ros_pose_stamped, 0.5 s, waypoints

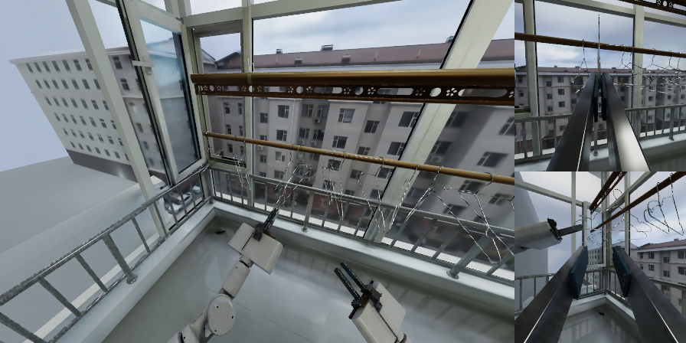R 372 -284 -31, 71 56 42, 62 -79 0, 28. L 509 -70 91, 76 -53 37, -57 -82 -1, 2. Base. Camera 49 -1 508, 88 0 -47, 0 -100 0
right_pose: {position: {x: 0.3720, y: -0.2842, z: -0.0314}, orientation: {x: -0.508, y: -0.176, z: -0.798, w: 0.274}}
right_gripper: {position: 0.0285}
left_pose: {position: {x: 0.5087, y: -0.0698, z: 0.0908}, orientation: {x: 0.536, y: -0.171, z: 0.789, w: 0.246}}
left_gripper: {position: 0.0024}
base: {forward: 0.0000, left: 0.0000, turn_left: 0.000}

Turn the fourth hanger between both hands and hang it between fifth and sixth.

right_gripper: {position: 0.0281}
left_pose: {position: {x: 0.5329, y: -0.1018, z: 0.1100}, orientation: {x: 0.542, y: -0.178, z: 0.783, w: 0.248}}
left_gripper: {position: 0.0000}
base: {forward: 0.0000, left: 0.0000, turn_left: -0.001}
